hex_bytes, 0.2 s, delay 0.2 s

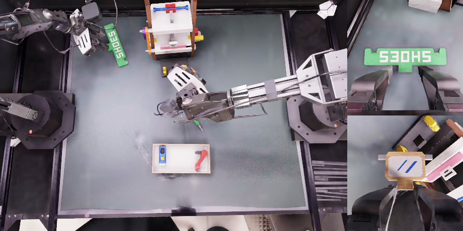R 59 696 292, 5 71 71, -74 -45 50, 23. L -251 746 434, 49 85 19, 37 0 -93, 42. Camera 802, 0 98 21, 100 0 0

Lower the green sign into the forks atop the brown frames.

7EA8B080A7A07C54BCFFF800800800800800800361
